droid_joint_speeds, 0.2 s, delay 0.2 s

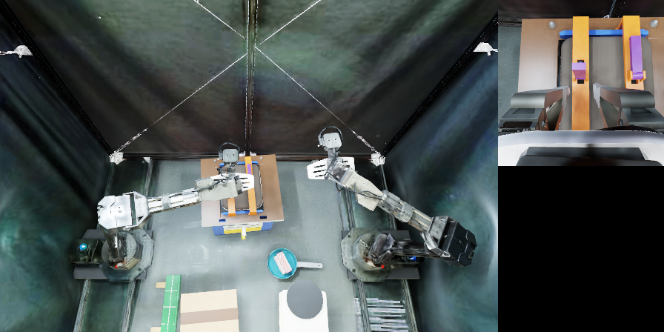R joints -33 -25 18 -29 68 52, 253 -242 308, 63 13 -76, -19 98 1, 28. L joints 15 15 -14 30 85 -82, 214 66 226, 50 7 -86, 9 -100 -3, 27. Camera -223 18 1238, 45 -2 -90, 0 -100 2

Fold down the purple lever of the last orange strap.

[0.00, 0.00, 0.00, 0.00, 0.00, 0.00, 0.53, 0.00, 0.02, -0.22, 0.00, 0.17, 0.08, 1.00]
